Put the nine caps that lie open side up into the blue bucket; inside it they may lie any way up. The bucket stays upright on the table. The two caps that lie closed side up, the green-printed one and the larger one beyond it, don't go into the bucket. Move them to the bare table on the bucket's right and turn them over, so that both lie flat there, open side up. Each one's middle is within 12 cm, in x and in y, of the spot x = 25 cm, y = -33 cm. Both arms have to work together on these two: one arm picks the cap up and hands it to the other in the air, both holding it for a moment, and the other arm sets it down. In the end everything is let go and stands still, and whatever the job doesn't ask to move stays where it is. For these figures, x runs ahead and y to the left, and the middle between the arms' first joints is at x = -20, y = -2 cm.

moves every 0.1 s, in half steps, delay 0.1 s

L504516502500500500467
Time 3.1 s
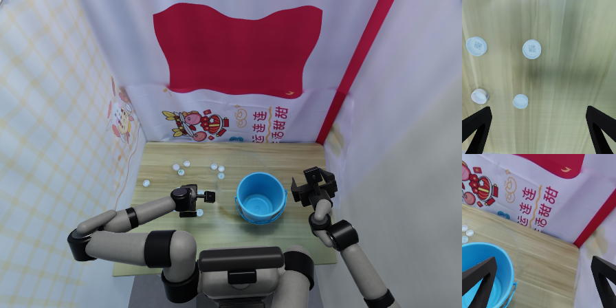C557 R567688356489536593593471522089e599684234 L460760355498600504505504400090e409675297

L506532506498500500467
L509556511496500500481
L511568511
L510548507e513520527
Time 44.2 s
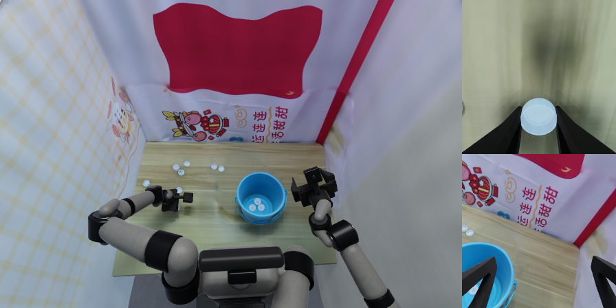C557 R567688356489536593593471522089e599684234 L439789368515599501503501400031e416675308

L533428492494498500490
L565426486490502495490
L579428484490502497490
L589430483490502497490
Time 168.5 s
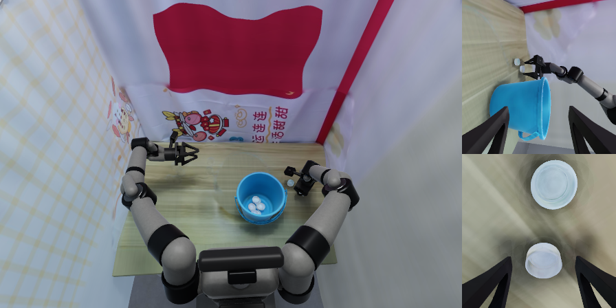C557 R591786387501600500559499581060e585672330 L467737407596521517522403493056e433684331

R502466498
R498474496
R498480496
R500482496
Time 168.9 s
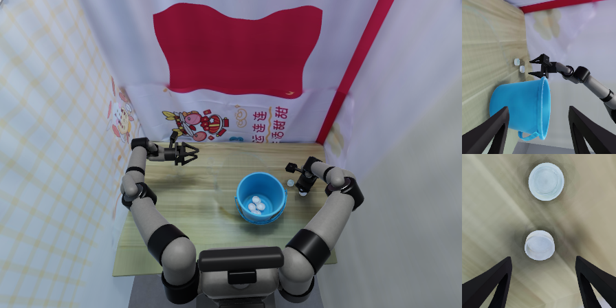C557 R591781388501600500559499581060e585667328 L467737407596521517522403493056e433684331

R500486496
R498486498
R498488496
R498488496
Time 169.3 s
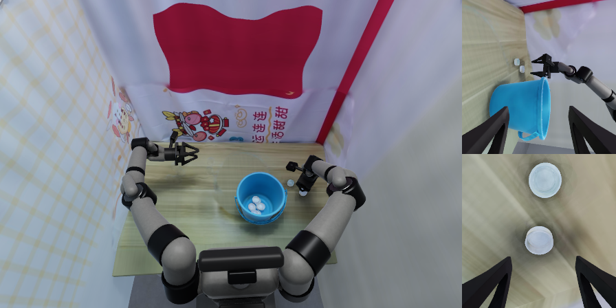C557 R591778388502600500559499581060e586666327 L467737407596521517522403493056e433684331

R500490496
R498492496
R498496496
R498500496
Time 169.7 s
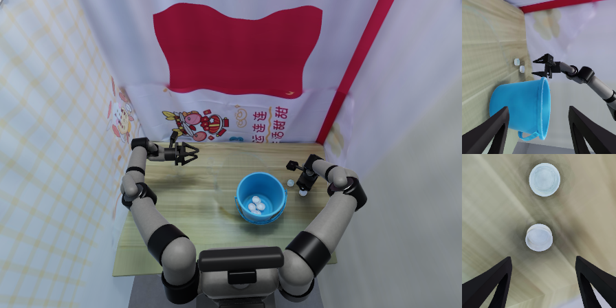C557 R592777388502600500559499581060e586665327 L467737407596521517522403493056e433684331

hold
hold
hold
hold
hold
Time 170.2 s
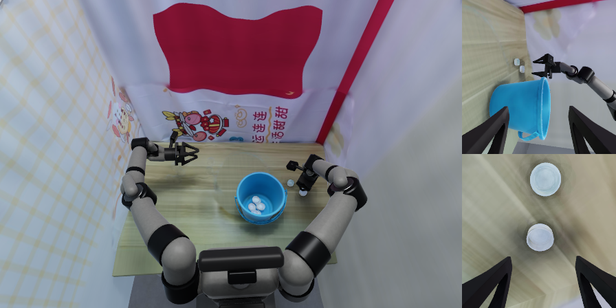C557 R592777387501600500559499580060e586665326 L467737407596521517522403493056e433684331

hold
hold
hold
hold
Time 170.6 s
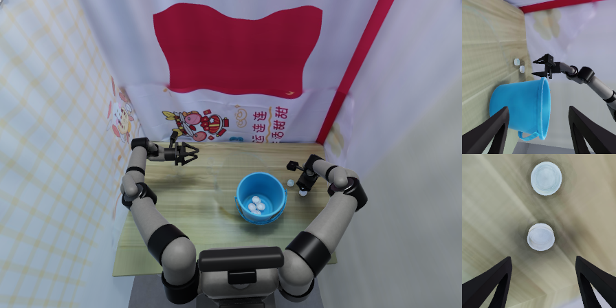C557 R592777387501600500560500580060e586665326 L467737407596521517522403493056e433684331

hold
hold
hold
hold
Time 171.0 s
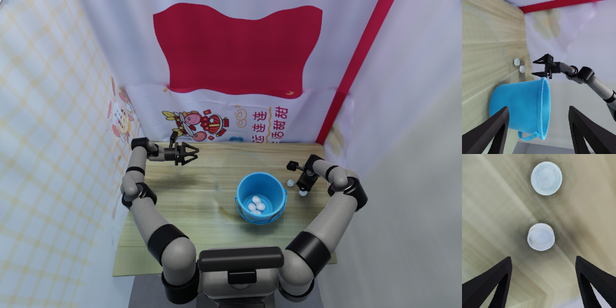C557 R591777387501600500560500580060e586665326 L467737407596521517522403493056e433684331

hold
hold
hold
hold
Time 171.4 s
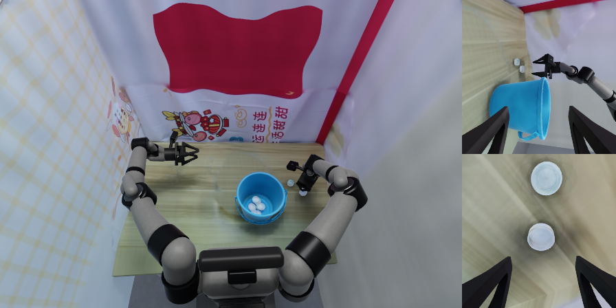C557 R591777387501600500560500580060e586665326 L467737407596521517522403493056e433684331

done
